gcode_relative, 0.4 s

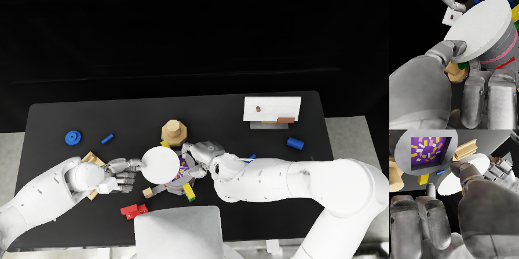R 417 -26 208, 3 48 -88, -99 16 6, 39, tips -58 -67 200, -54 -115 198, -30 -76 98, -10 -80 91, 9 -86 81. L 425 102 205, 10 -99 -8, -14 6 -99, 8, tips -40 87 188, -41 103 188, -25 80 97, -5 82 92, 13 87 82. Camera 69 -34 1240, 41 -3 -91, -10 -99 -2

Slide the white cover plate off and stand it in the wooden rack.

T1 G91 G1 X-34.7 Y67.1 Z52.7 A-2.7 B6.9 C-14.0 S42.3
T2 G91 G1 X-22.5 Y27.5 Z63.2 A9.9 B-3.7 C-4.4 S0.0
